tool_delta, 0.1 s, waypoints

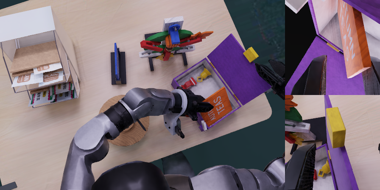R 295 770 229, -50 44 75, 85 44 30, 45. L 169 875 150, 83 56 6, -45 59 67, 24. Camera 968, 0 98 20, 100 0 0

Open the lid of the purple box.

R499500500500499500501 L460483457501499498505
